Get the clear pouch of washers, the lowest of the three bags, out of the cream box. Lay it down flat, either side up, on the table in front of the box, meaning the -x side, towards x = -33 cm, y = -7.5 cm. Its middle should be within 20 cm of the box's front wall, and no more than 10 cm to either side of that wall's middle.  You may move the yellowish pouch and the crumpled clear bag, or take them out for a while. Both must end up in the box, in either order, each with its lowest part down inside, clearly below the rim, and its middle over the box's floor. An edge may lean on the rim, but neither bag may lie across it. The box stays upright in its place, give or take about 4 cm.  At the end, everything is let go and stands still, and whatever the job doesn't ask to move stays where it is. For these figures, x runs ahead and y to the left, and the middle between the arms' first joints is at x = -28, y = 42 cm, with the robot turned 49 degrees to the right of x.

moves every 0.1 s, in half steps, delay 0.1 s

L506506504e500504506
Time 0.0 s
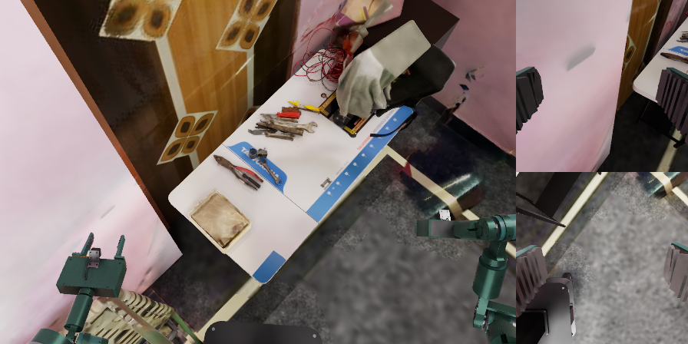C567 R632805331501597526600501493080e648783269 L400804326506538592600502493080e391782187

L531524510494504496500e503514520
L558542524488508493500e509532544
L587554539485512491500e512544565
L611560547481518489500e515550585
L634562552477524489500e521552605
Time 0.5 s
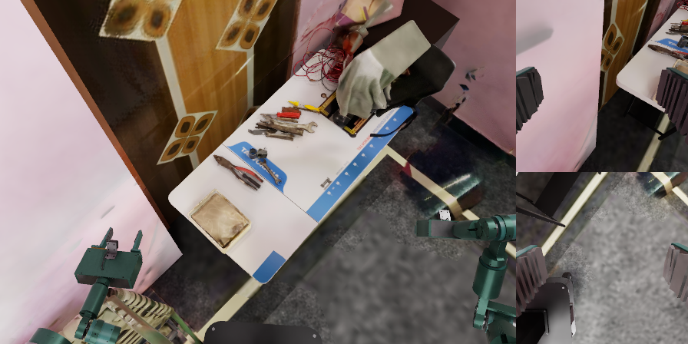C567 R632805331501597526600501493080e648783269 L417815335516547587599492486080e394790202

L650556551478528493500e526548621
L657546548476532500500e529538632
L655536542476536506500e531528644
L643526535477538512500e531514646
L624516528479538517500e533500646
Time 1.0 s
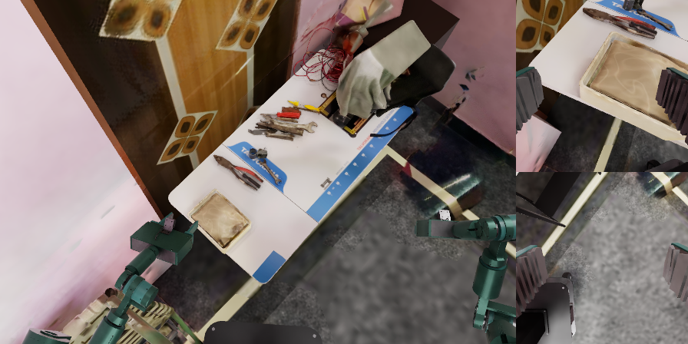C567 R632805331501597526600501493080e648783269 L454826347537564568592485463080e400799233

L600506524481536521500e531486640
L575498519483534523500e530476630
L551490517486530525500e528468616
L531486516490524525500e522466599
L517488513491518523500e519466579
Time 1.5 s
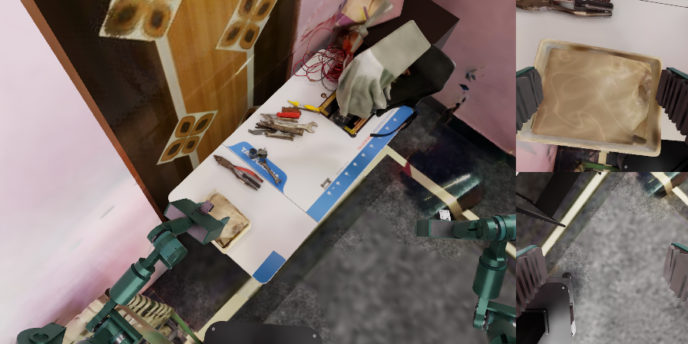C567 R632805331501597526600501493080e648783269 L476826353539582542578495438080e408794269

L507490508493514516500e514474555
L502494504497510510500e508484530
L500502498500504506500e503496510
L500504496
L502506494
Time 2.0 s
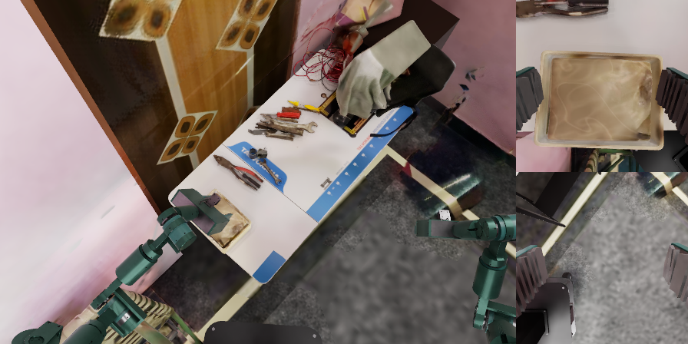C567 R632805331501597526600501493080e648783269 L477824355535586537574499433080e410789280

L502506494
L500506494
L500506494
L500506494
L500504496
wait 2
L500512498496500502500
L500522498494502504500
L500524498496502504495
L500524498496502504495
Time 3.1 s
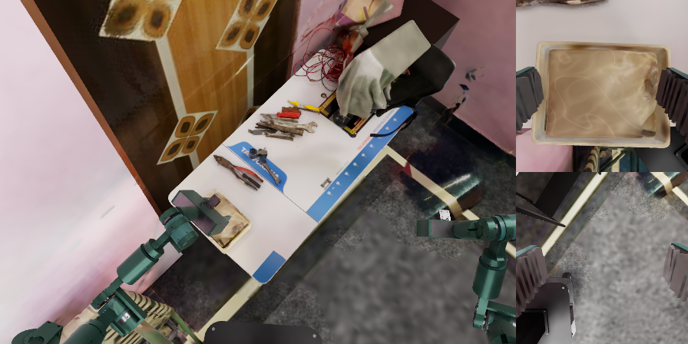C567 R632805331501597526600501493080e648783269 L476828355532588535574500433079e410789280

L498526498494502504500
L498524500494502504500
L500524500496502504495
L500526498496502504495
L500526498496502504500
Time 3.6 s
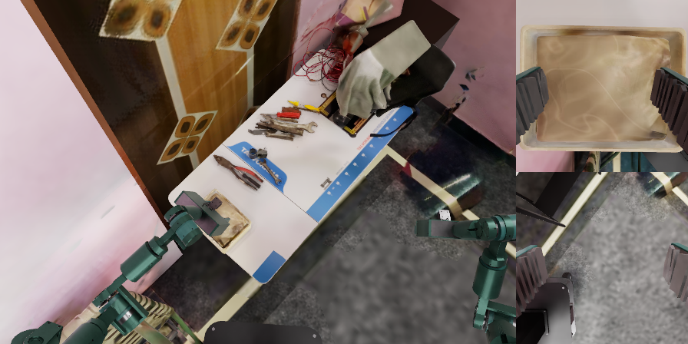C567 R632805331501597526600501493080e648783269 L476835354529591530573500431072e411788281

L500524498496500502500
L500524498
L500524500
L500526500
L500526500
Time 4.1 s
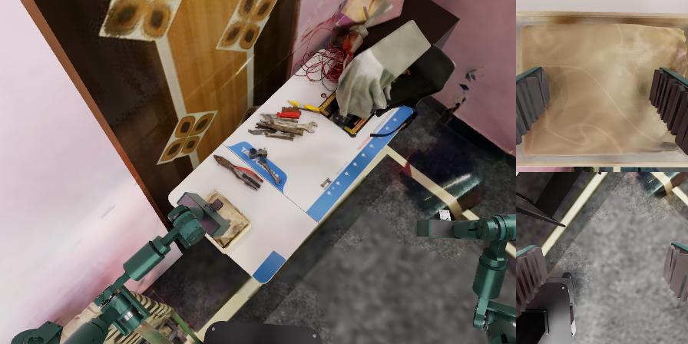C567 R632805331501597526600501493080e648783269 L476842355528592528573499431071e412788281

L500514500
L500508500
L500512500
L500508500500500500460
L502502498500502500460
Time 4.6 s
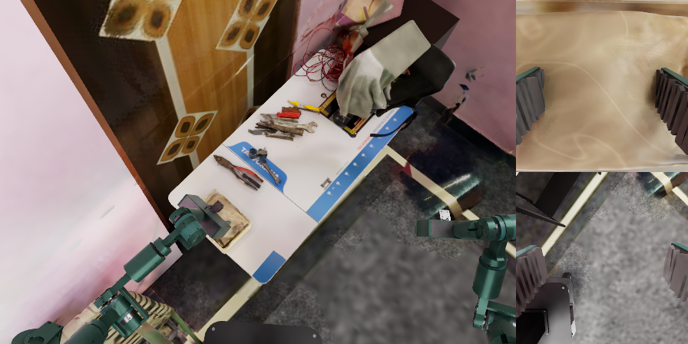C567 R632805331501597526600501493080e648783269 L476845355528592529572500431061e412789280

L500502498500502500460
L500502500500500500460
L500500500500500500460
L500500500500500500460
L500500500500500502460
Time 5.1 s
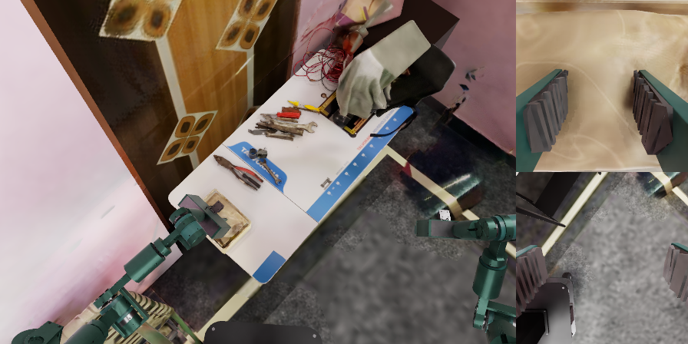C567 R632805331501597526600501493080e648783269 L476845355528592529572500431040e412789280

L500480500
L500460500
L500454500
L500452500
L500474502
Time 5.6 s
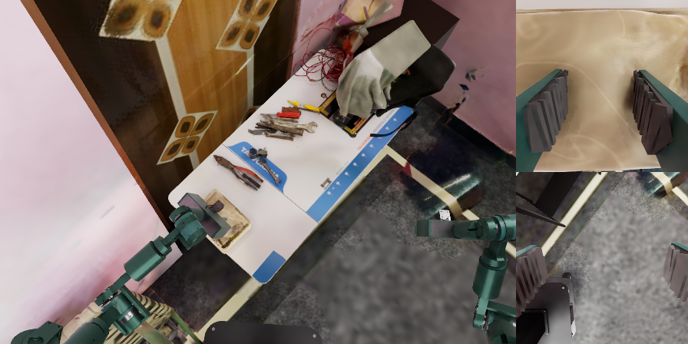C567 R632805331501597526600501493080e648783269 L477839353527592528571500430040e413788281

L500494502
hold
hold
L504502504e504498502
L517502515500498498490e517492511
L532504530500496498490e531484520
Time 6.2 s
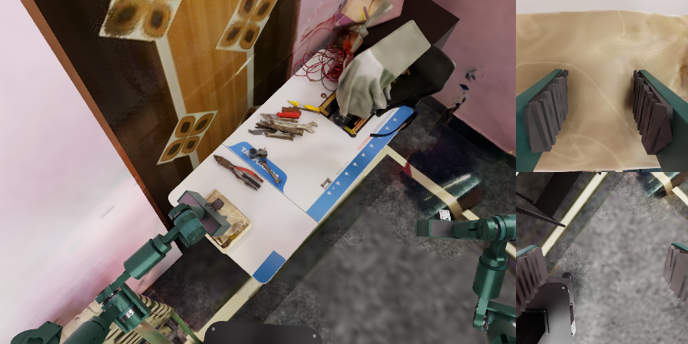C567 R632805331501597526600501493080e648783269 L478837355527592528572500430040e416786284

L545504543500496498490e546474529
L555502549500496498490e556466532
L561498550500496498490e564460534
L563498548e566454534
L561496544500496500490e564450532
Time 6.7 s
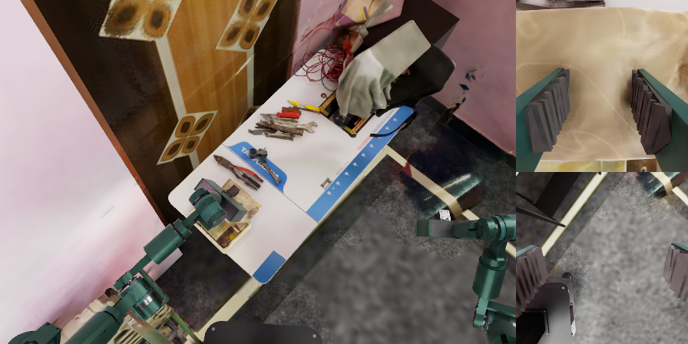C567 R632805331501597526600501493080e648783269 L490838366527592528574498433034e427779290

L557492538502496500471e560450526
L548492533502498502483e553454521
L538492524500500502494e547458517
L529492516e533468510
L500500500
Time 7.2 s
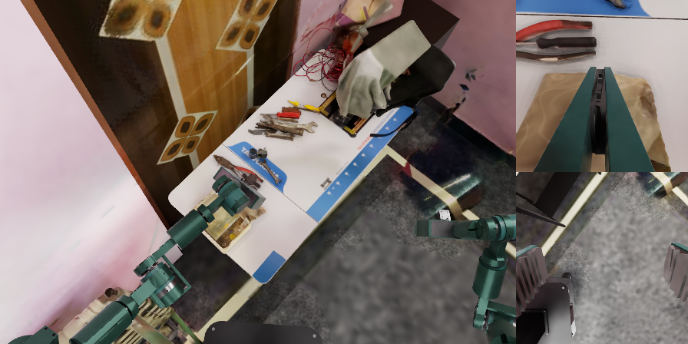C567 R632805331501597526600501493080e648783269 L503837375525592529576500435000e441767296

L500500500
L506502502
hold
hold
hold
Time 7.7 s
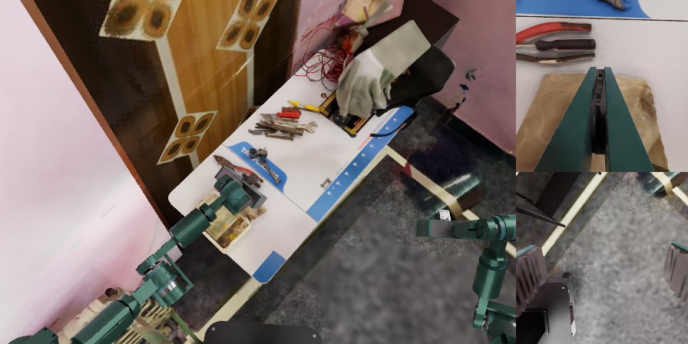C567 R632805331501597526600501493080e648783269 L503837375525592529576500435000e442766297

hold
L496502500498502502540
L492506499496502502540
L494506496496502502540
L494506496498502502540
L494504498498502502539
L494506496496502504527
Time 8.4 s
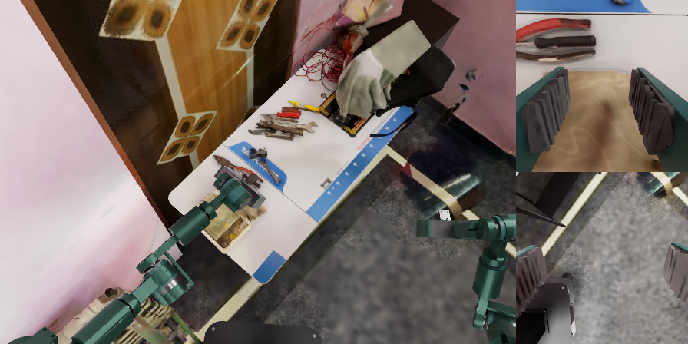C567 R632805331501597526600501493080e648783269 L502838374524593526574499433053e443765298

L494506498498502504516
L496506498498502502500e493492510
L496504498e493492510
L496504498498502502500
L494506496496502504500
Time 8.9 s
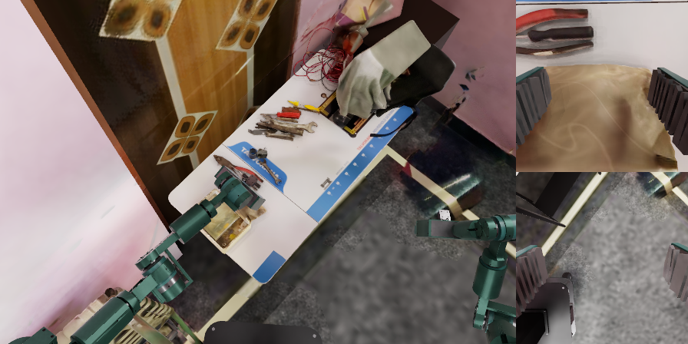C567 R632805331501597526600501493080e648783269 L500840374522595524573500432069e443763299

L494504496
L496504498498502502500
L494506498
hold
hold
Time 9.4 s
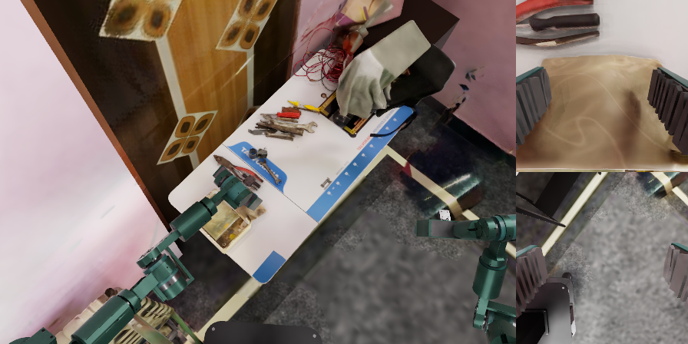C567 R632805331501597526600501493080e648783269 L499841373520596522573500431069e444762300

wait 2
L500504498
L500508498
L500508498
L500504500
L498506500
L500508498
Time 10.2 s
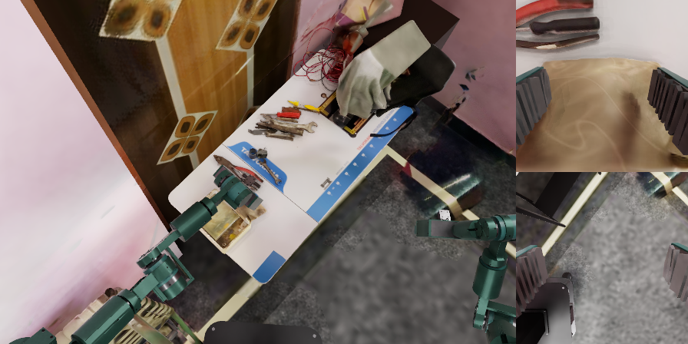C567 R632805331501597526600501493080e648783269 L499842374521595522573500431069e444762300

L500508498
L500506498
L498506498
L498508498
L498510498
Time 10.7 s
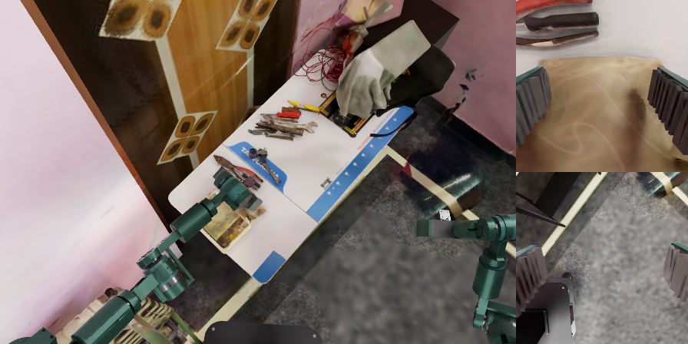C567 R632805331501597526600501493080e648783269 L499843373521595522573500431069e444762299

L498506498e492496507
L500506498e492496507
L496508500
L498508498
L500506498
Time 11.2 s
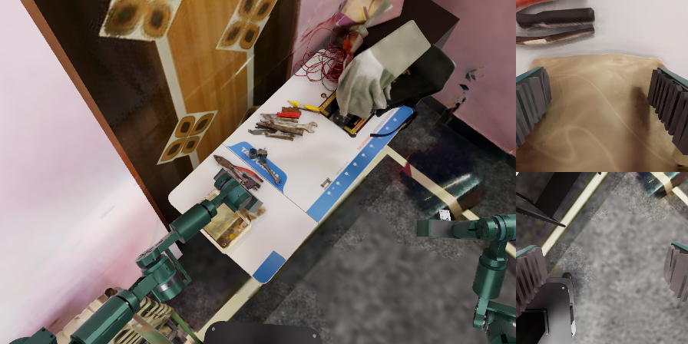C567 R632805331501597526600501493080e648783269 L499845372521595522572500431069e443762300

L498506498
L498508500
L500510498
L500506498
L500506498
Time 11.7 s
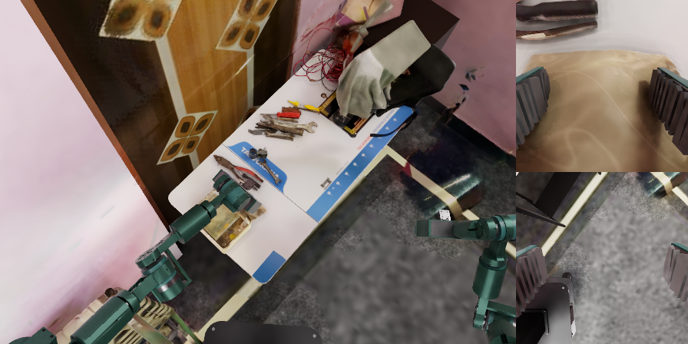C567 R632805331501597526600501493080e648783269 L498847373521595522573500431069e443762299

L498508498
L498508498
L500500500
L500500500
hold
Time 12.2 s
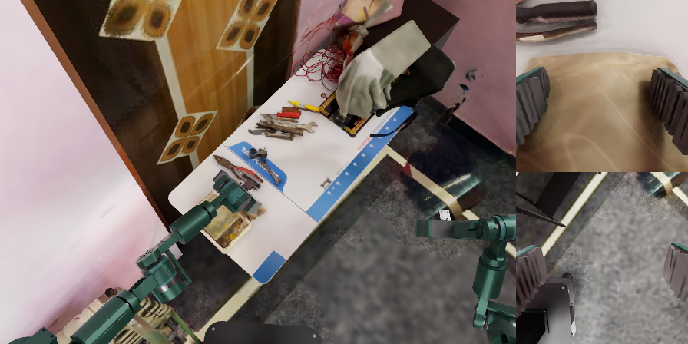C567 R632805331501597526600501493080e648783269 L499848373521595523572500431069e443762299

hold
L500502498500500500460
L500502498500500500460
L498502500500500500460
L498500500500500500460
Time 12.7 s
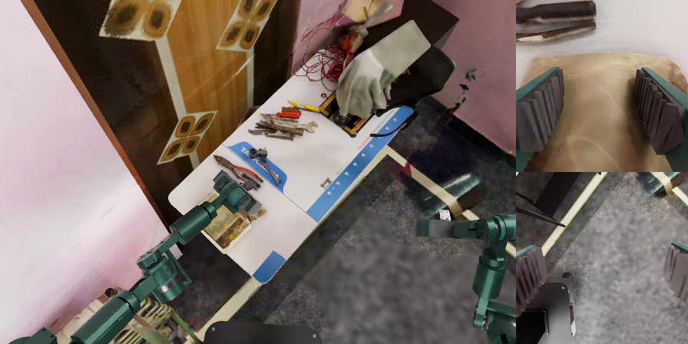C567 R632805331501597526600501493080e648783269 L499848373522595523572500431042e443762299

L500500498500500500463
L500500498500500500470
L500500500500500500470
L500502500500500500470
hold
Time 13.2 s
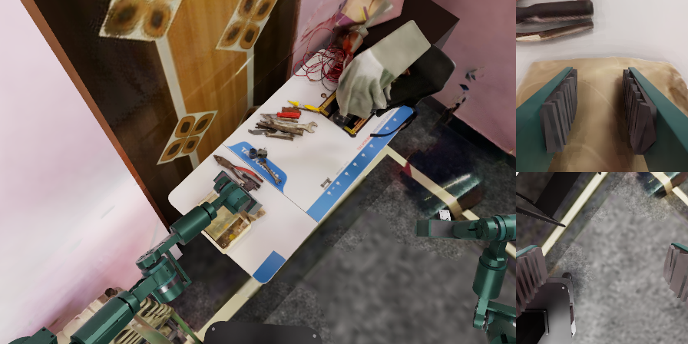C567 R632805331501597526600501493080e648783269 L499848372522595523572500430030e442763299

hold
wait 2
L500492500502500498490
L500484500504500496490
L498486500506500496490
L498486502506500494490
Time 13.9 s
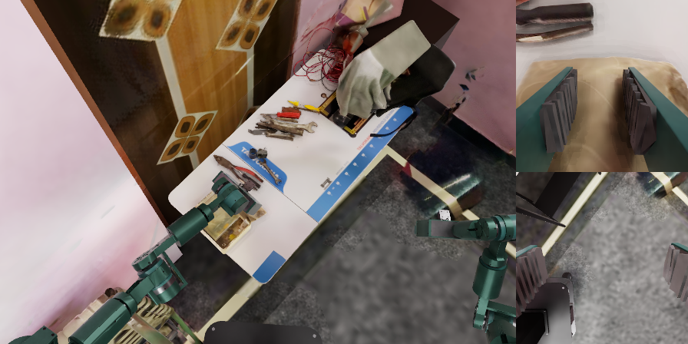C567 R632805331501597526600501493080e648783269 L499846372524594525572500431030e439766298

L498494502
hold
hold
hold
L508494505511498491490
L517488513521496483490
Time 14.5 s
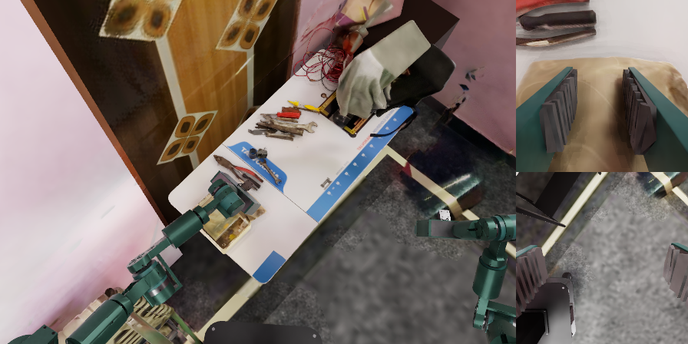C567 R632805331501597526600501493080e648783269 L499845373527592528572500431030e435770297

L515494511523496480490
L515494513525496478490
L517500513523498479490
L519508511523496480490
L515514509521496483490
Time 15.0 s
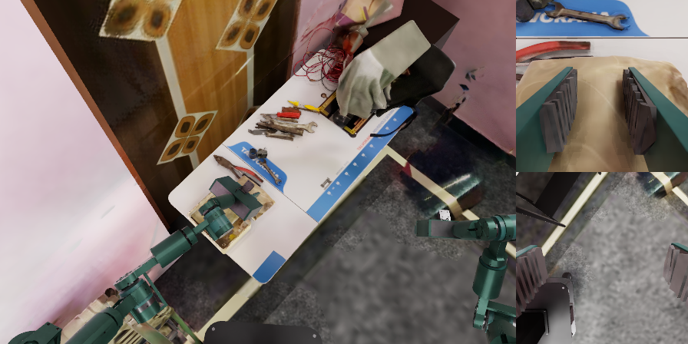C567 R632805331501597526600501493080e648783269 L505843377543575550575501434030e426781287

L510522505517498485490e484522473
L504524502513500487490
L500524498509502491490
L500520498508500493490
L500514498506500496490
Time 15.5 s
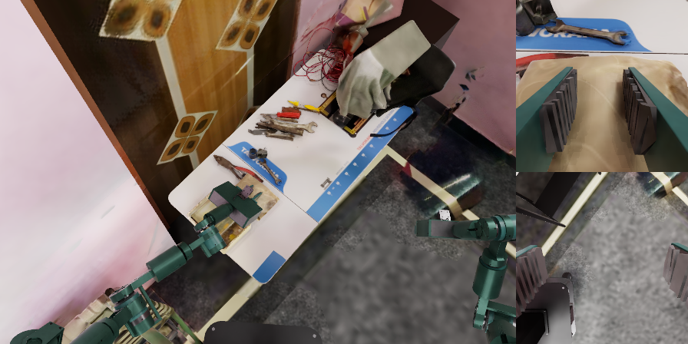C567 R632805331501597526600501493080e648783269 L506848378550564559576501435030e423786282

L500508498502500498524
L500504500500500500524
L498502498500500500520
L500498500500500500509
hold
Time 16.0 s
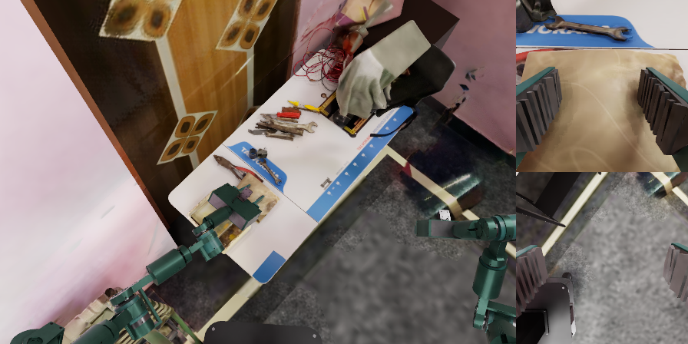C567 R632805331501597526600501493080e648783269 L506850378551562559576501435053e423787280

hold
hold
L498480498492500507515
L496458496485500513515
L490450493479502517507
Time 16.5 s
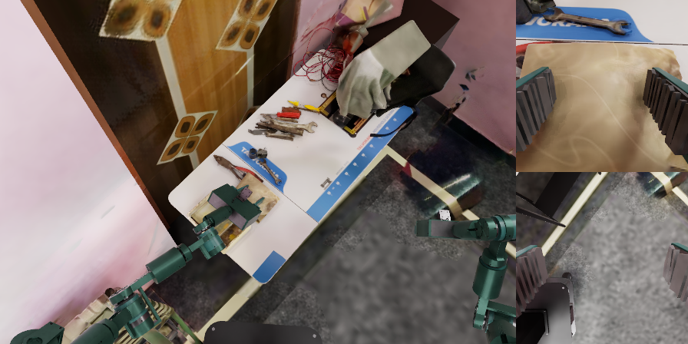C567 R632805331501597526600501493080e648783269 L505846377547569555576500435068e423785283

L481454487473502522500
L479458485475502522500
L479462483477502521500
L488478493489502511500
L500492502
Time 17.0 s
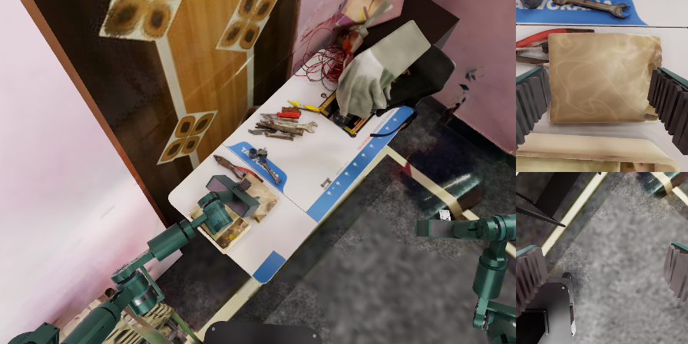C567 R632805331501597526600501493080e648783269 L500836374535585540575500434068e424777293

hold
hold
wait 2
L487502489498500502500e492506497
L452508465492502507500e471522484
L412510444487504509500e450536469
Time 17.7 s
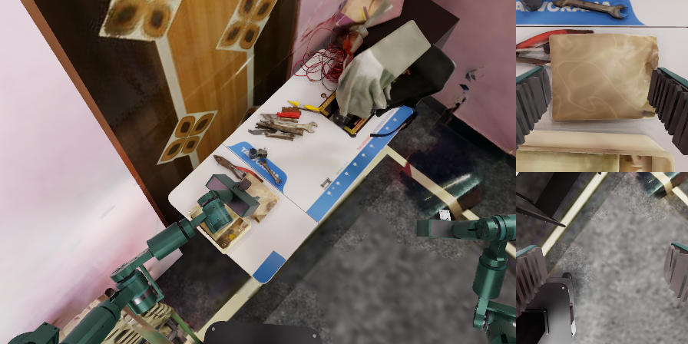C567 R632805331501597526600501493080e648783269 L497836370534587537574500432068e421779292

L386506435485504511500e437540462
L386502439489504513500e441534462
L421500459493502508500e460522472
L469500484e485508489
L496500496
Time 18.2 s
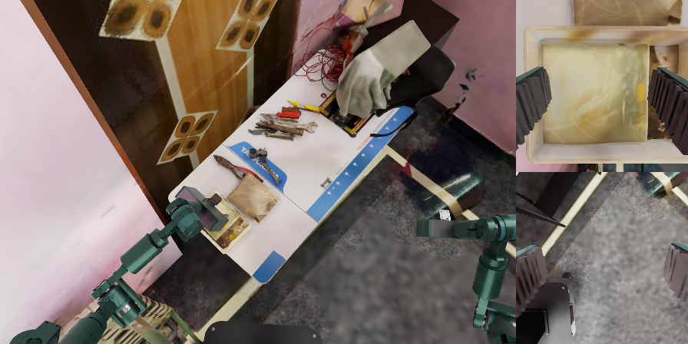C567 R632805331501597526600501493080e648783269 L474837357527592528572500430068e411786285

L500500500
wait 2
L500510502
L500520502502496500500
L500524502
L500526502
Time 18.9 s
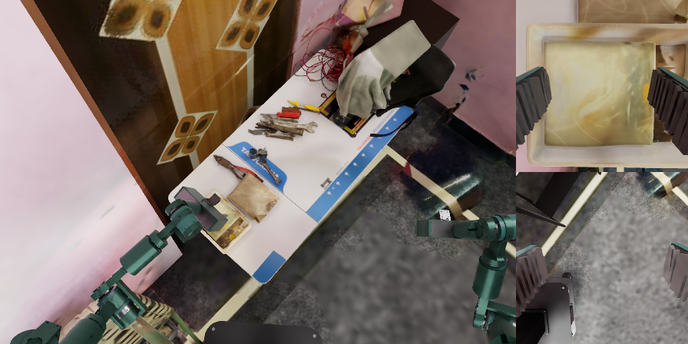C567 R632805331501597526600501493080e648783269 L474839358527592529573500431068e410787284

L500524502
L500524500
L500524498
L500524500
L500520500
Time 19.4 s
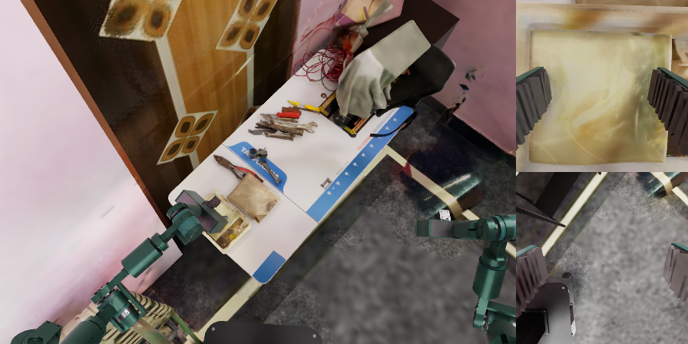C567 R632805331501597526600501493080e648783269 L474847359527592529573500432068e410788282

L500516500
L500508500500498500460
L500500500500498500460
L500500500500500500460
L500500500500500500460
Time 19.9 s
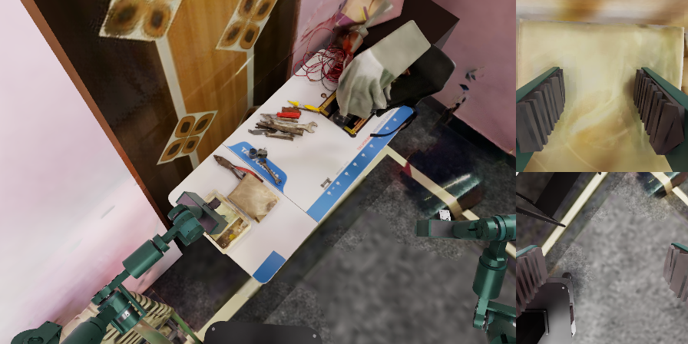C567 R632805331501597526600501493080e648783269 L474849359527592530574500432042e411788282

L500500500500500500464
L500500500500500500472
L500500500500500500474
L500502498500500500483
L500500498500500500483
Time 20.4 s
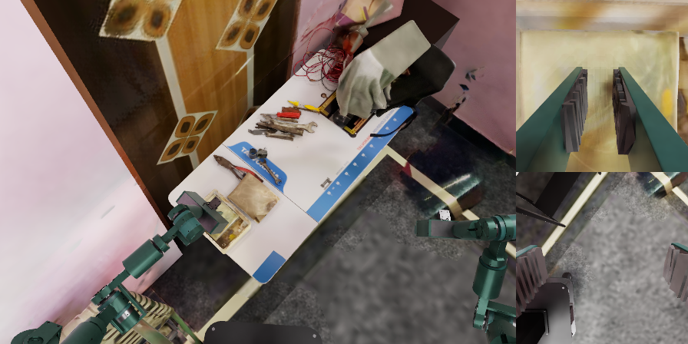C567 R632805331501597526600501493080e648783269 L474848359527591530574501432017e411788282

L500500498498500500483
L500486500
L500472500
L500454500
L498442500
L500450502
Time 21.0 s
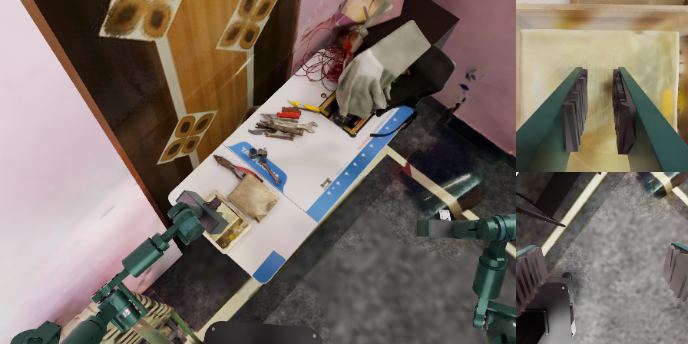C567 R632805331501597526600501493080e648783269 L474842357527592528573500431017e411787283

L500462502
L500480500
L500496500
hold
hold
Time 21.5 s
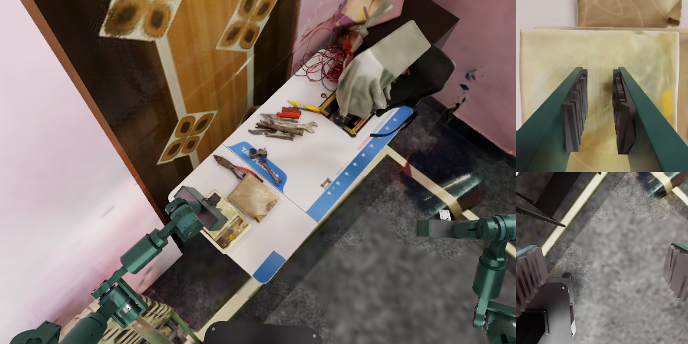C567 R632805331501597526600501493080e648783269 L474836358527592528573500432017e412785286

L522502497e510496503
L577504485496504498490e539484516
L640504471494508496490e574468529
L674502465494506496490e596452534
L676494463e608440533
L659484472502502502490e608432525
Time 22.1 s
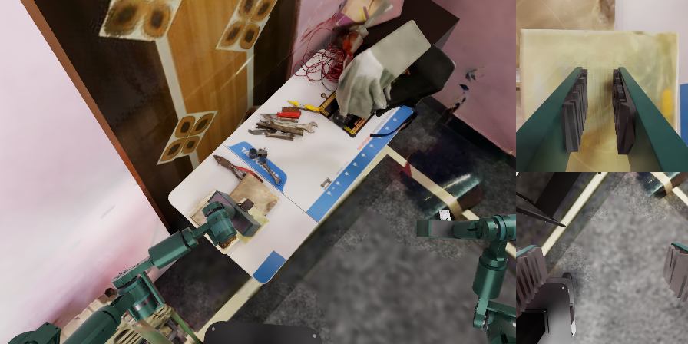C567 R632805331501597526600501493080e648783269 L504837351529593523571495430017e427778291

L627480486506498504490e597432516
L590476496508494501490e575444507
L552480503508496499490e542466501
L518492503e516488499
hold
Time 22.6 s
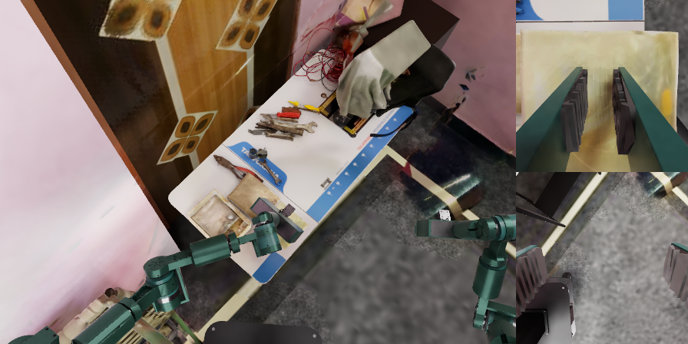C567 R632805331501597526600501493080e648783269 L530833348528592528573499432017e447765294

hold
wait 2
L502510500
L502520500
L500524498
L502524498
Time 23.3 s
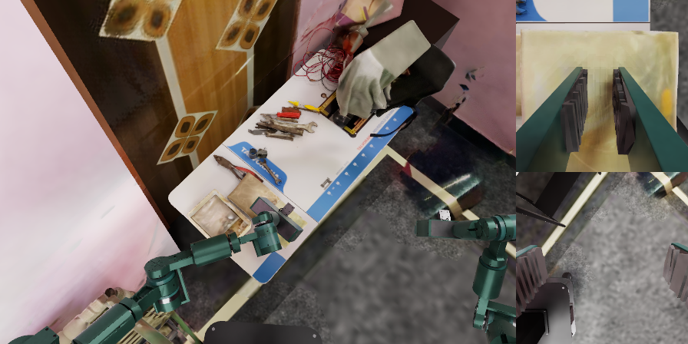C567 R632805332501597526600501493080e648783269 L530835349528592529574499433017e448764294

L500524500e502492504
L500524500e502490506
L500524500500502502490
L500524500
L502524500
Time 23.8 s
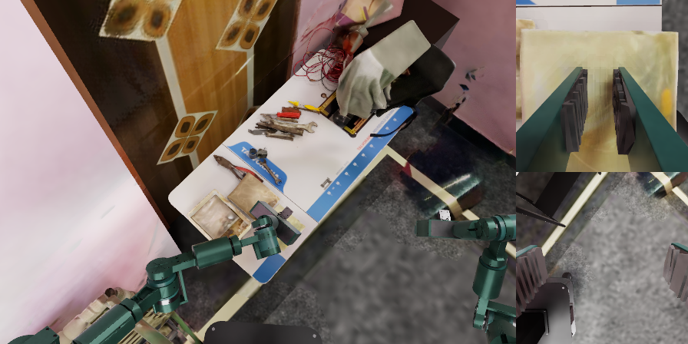C567 R632805332501597526600501493080e648783269 L529843349527592529574500432017e449765293

L502524498
L502524498
L500526498e508492499
L500524498498500500491e510492499
L502524500
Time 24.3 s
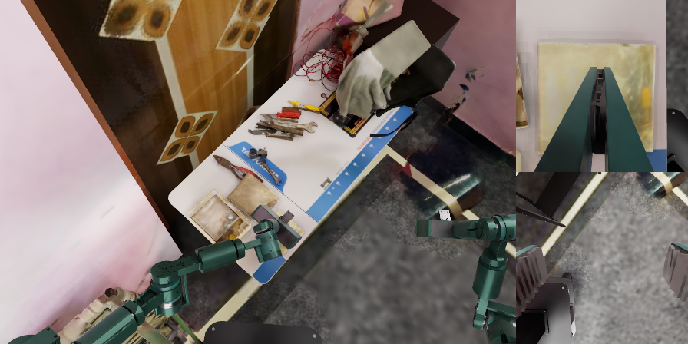C567 R632805332501597526600501493080e648783269 L530850348527592528573500431000e452764291

L504522500
L500500500
L500500500
L500506502
hold
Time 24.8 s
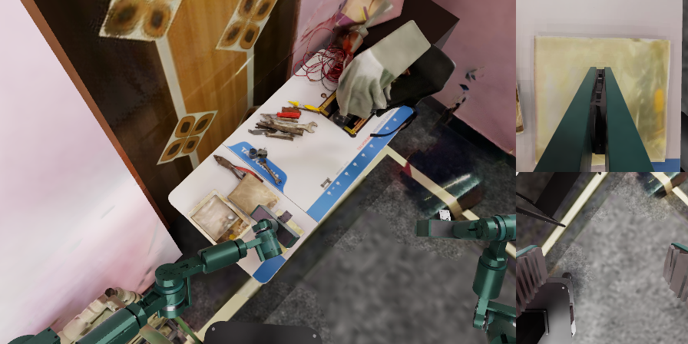C567 R632805332501597526600501493080e648783269 L529852349526592528573500432000e454764289

hold
hold
hold
L500484500500500500540
L498468500500500500540
L494460500500500500540
